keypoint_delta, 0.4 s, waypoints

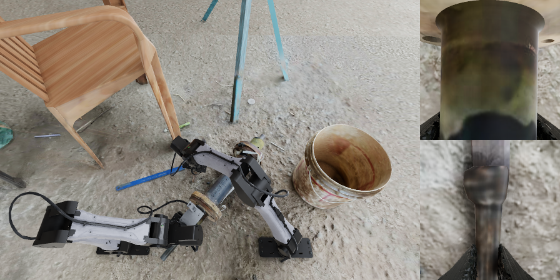R -56 940 433, 4 97 24, 97 2 -23, 18. L -69 887 170, 30 88 38, 77 1 -63, 58. Camera 954, 0 85 52, 100 0 0

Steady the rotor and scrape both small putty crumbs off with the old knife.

R498474501518500496484499504 L503498503474494532537495480
